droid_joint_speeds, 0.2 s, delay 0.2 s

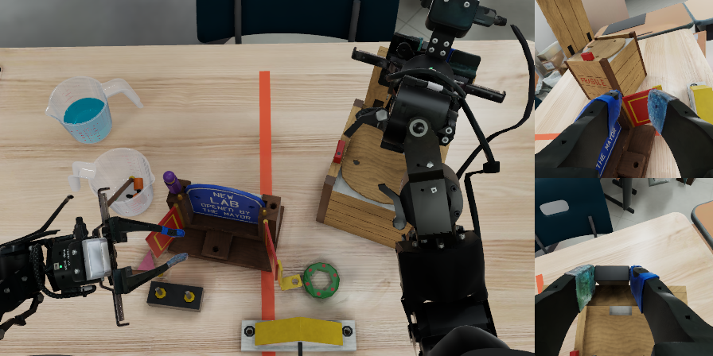R joints 31 8 -10 102 -9 -28 -75, 429 -197 317, 80 -30 -52, -35 -94 0, 26. L joints -20 -59 63 73 -1 -23 -67, 222 106 201, 19 -98 -5, -93 -17 -32, 22. Camera 1 2 865, 43 0 -90, 0 -100 0

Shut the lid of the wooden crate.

[-0.50, -0.17, -0.08, 0.45, -0.35, -0.04, 0.04, 0.76, 0.00, 0.00, 0.00, 0.00, 0.00, 0.00, 0.00, 0.75]
